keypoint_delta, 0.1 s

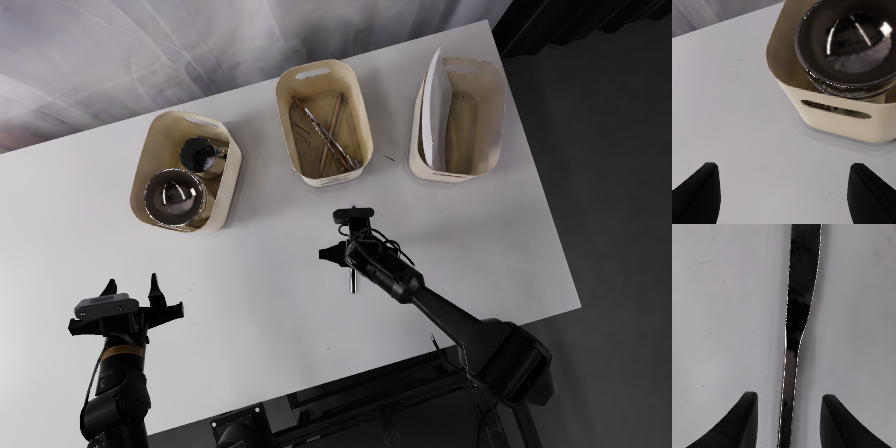R 44 856 -3, -5 100 1, 100 5 3, 30. L -354 667 -59, -28 67 69, 95 27 12, 60. Camera 918, 0 100 7, 100 0 0

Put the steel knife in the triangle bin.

R500508500501500498510498497 L500500500505501500496498500
